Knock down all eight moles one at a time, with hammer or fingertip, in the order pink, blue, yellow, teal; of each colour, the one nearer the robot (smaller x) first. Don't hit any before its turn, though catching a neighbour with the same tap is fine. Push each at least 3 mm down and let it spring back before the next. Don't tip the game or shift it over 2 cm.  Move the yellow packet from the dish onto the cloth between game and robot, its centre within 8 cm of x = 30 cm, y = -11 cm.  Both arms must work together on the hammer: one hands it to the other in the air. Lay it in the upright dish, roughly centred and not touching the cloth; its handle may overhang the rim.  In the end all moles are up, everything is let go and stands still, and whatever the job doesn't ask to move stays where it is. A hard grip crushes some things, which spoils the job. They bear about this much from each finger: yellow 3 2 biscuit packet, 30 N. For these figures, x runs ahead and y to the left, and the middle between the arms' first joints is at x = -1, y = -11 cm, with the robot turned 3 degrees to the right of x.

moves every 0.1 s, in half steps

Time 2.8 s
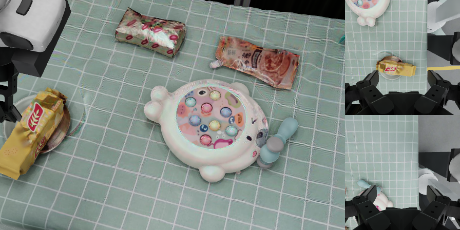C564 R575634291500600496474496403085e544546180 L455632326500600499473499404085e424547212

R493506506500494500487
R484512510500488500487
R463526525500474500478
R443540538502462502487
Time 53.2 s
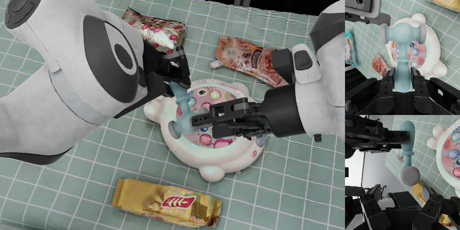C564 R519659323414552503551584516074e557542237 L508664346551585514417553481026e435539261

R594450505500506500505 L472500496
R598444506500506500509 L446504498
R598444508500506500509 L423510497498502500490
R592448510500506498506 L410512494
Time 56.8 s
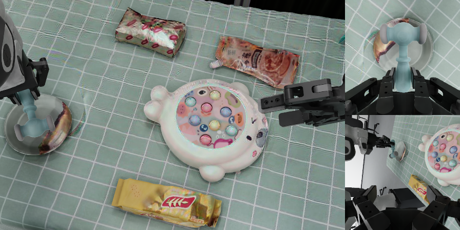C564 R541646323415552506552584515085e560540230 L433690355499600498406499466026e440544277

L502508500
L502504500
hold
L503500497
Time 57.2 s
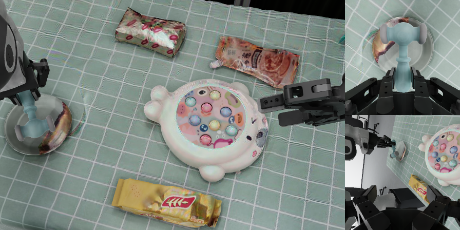C564 R541646323415552506552584515085e560540230 L432691356499600498406498466026e441545278

L503498497
L503498497
L505498497
L505500497
L505500495
L503500495
L503500495
L503500495
L503500495
L507514494
L508530492
L508544490498500498490
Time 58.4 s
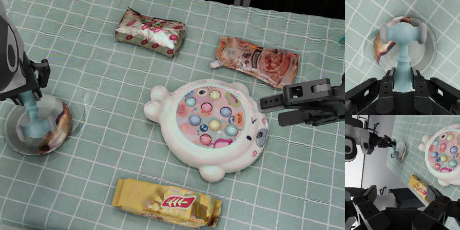C564 R541646323415552506552584515085e560540230 L433693356501600499406500466026e442545279

L506554488
L502548491
L500538498
L498522502
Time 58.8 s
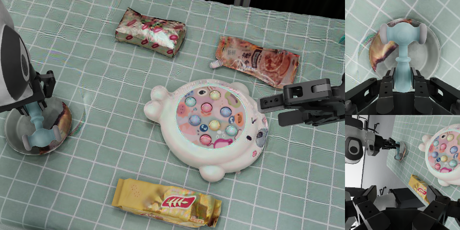C564 R541646323415552506552584515085e560540230 L434700354500600497406499466026e445548284

L499510506
L499500506500502498526
L501498504500502498526
L502498502500500498526
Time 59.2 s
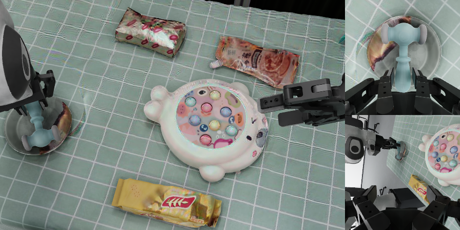C564 R541646323415552506552584515085e560540230 L433700354500600497406499466037e445549286

L504498501500500498520
L504500499500500498512
L504500499
L504486499
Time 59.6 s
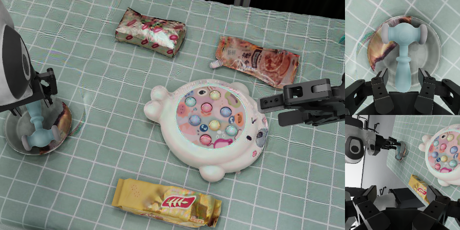C564 R541646323415552506552584515085e560540230 L433700354500600497406499466053e445548285

L502474500
L504436499500500498512
L503402497500500498512
L509372494498498498526
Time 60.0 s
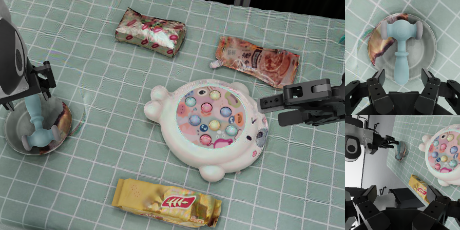C564 R541646323415552506552584515085e560540230 L432695356498600498405497467064e443546281

L514356489499498494518
L514376482499496494520
L514404478499496494512
L511442475497496497500
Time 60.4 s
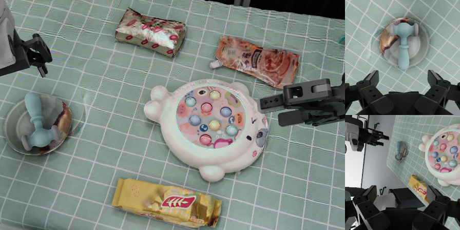C564 R541646323415552506552584515085e560540230 L433678358500600499405500467085e433541268

L508472473
L504490474
L502498475
L503498477
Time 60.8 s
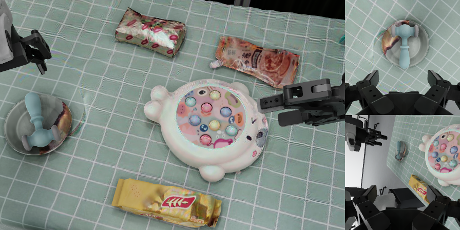C564 R541646323415552506552584515085e560540230 L433676357500600499406500467085e431540266

L503496477
L503496479
L503496479
L503496479
L503496479
L503496479
L504496481
